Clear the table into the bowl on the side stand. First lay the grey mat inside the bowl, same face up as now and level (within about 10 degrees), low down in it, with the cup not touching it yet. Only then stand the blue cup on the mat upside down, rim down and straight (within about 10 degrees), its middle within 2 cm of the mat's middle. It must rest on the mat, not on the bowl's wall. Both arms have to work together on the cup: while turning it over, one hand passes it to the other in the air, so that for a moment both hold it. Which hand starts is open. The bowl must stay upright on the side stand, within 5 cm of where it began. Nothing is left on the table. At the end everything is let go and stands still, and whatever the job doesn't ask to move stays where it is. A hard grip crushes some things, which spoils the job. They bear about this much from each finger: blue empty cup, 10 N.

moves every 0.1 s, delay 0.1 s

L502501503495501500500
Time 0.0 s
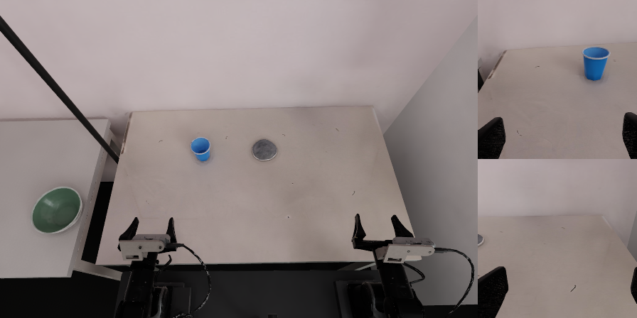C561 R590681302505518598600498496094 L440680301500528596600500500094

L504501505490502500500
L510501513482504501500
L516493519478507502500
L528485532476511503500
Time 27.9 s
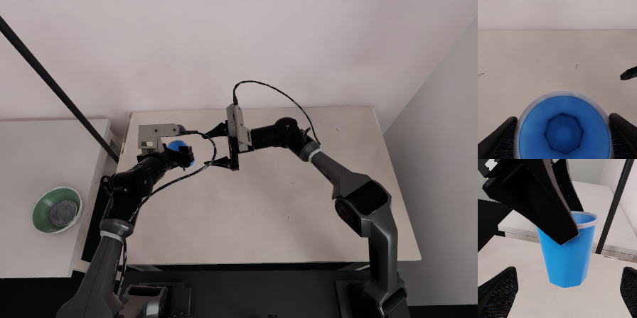C561 R473661344403523492488485598079 L456659344520568571598482490071

R465509498
R465508498
R470506500
R475504501502502500500
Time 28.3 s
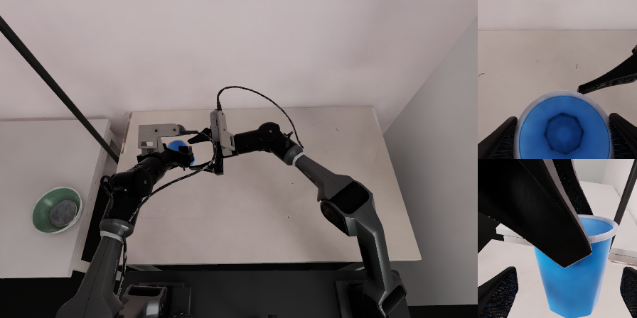C561 R462665342403523491488487598079 L456659344520568571598482490071

R482501501502502500500
R487498502503502500500
R493496503503502500500
R496494503503502500500
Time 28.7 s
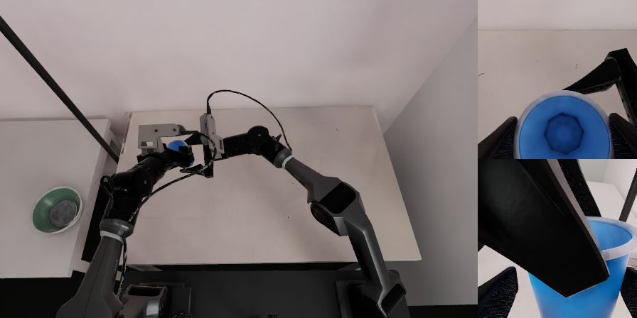C561 R456668342403523491488487598079 L456659344520568571598482490071

R499494503503502499500
R499494503503502499500
R499494503503502500495
R500494503503502500495
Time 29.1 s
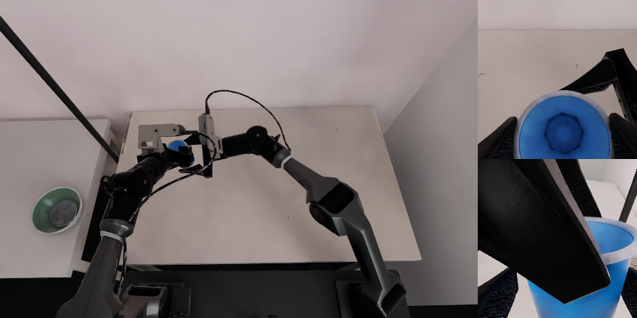C561 R455668342403523491488487598078 L456659344520568571598482490071

R500494502503502500495
R500495502502501500495
R501495501502501500495
R501495500501500501495
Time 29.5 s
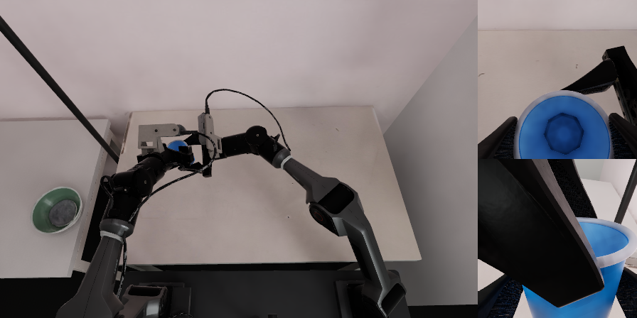C561 R455668343403524493490486598070 L456659344520568571598482490071

R501497500501500501495
R500499499500500500495
R500500500500500500495
R500501500499500500495
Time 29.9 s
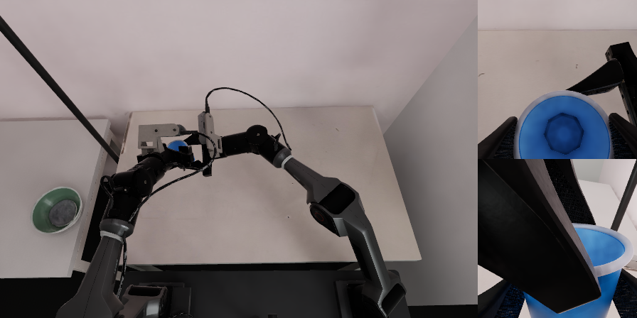C561 R455666343403523494490484598063 L456659344520568571598482490071

R500501500499500500495
hold
hold
hold
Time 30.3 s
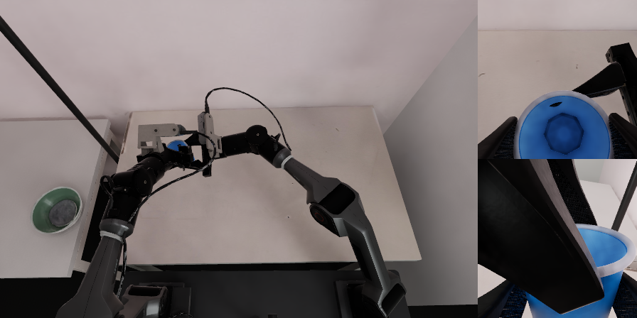C561 R455666343403523493490484598060 L456659344520568571598482490071

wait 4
L500500499500500500514
L500500499500500500513
L500500500500500500507
hold
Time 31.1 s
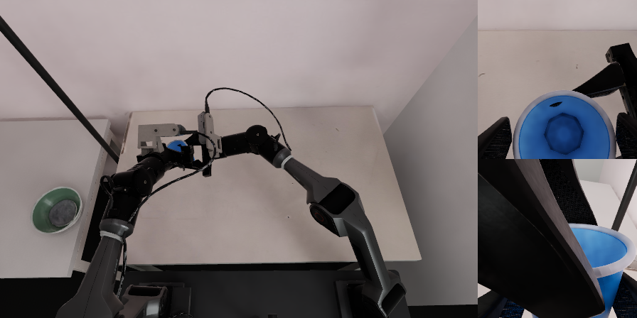C561 R455666343403523493490485598060 L456659344520568571598482490084

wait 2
L498493492501500500500
L496486484502500500500
R500499500493502500495 L494475472512499500500
R500496500486504499509 L492468464522499500500
